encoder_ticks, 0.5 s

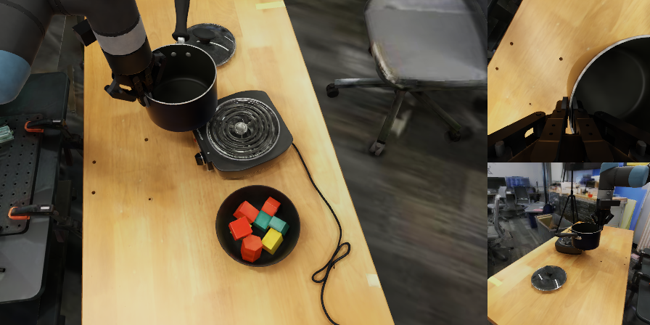R joints -189 -89 118 -119 -90 -139, 464 62 197, 0 0 -100, 76 65 0, 4. Camera 621 -402 795, 3 45 -89, 100 -8 0
-102,1030,3392,696,1023,462,4

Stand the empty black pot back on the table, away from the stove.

-83,894,3577,649,1024,314,0
